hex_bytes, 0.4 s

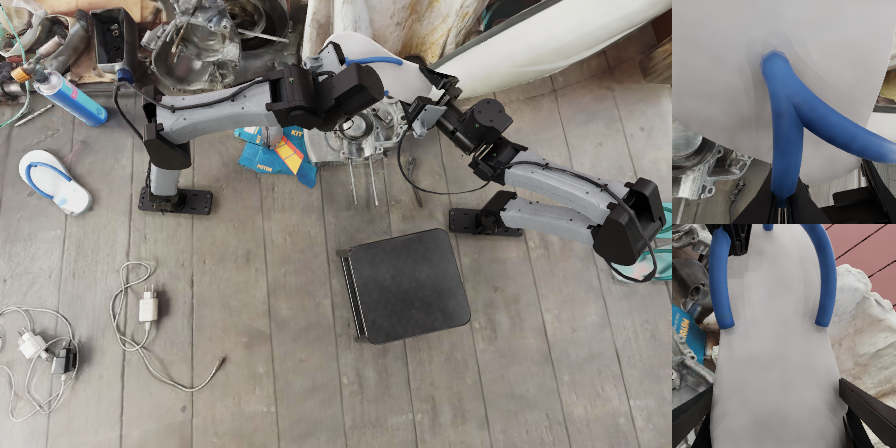R 173 637 433, -66 4 75, 39 -83 39, 75. L 63 611 415, 44 58 68, 66 -73 20, 5. Camera 890, 0 98 19, 100 0 0

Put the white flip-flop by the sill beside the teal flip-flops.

7F5806800800800800A4380A7FB804800800800FFF
